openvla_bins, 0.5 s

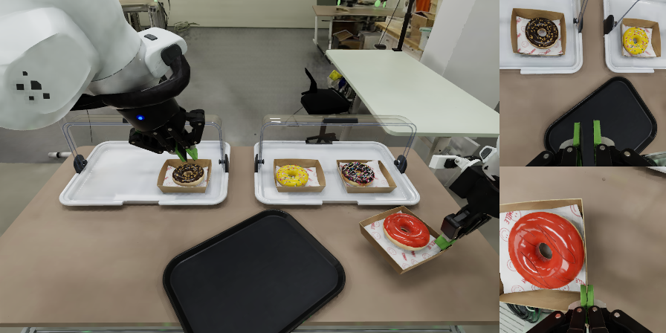R 411 160 592, -25 77 58, 89 -5 45, 2. L -115 -26 516, 25 49 84, 96 -23 -15, 16. Camera 566, 1 -78 -62

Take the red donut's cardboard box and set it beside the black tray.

141 145 141 127 126 126 1 128 128 128 128 128 128 46
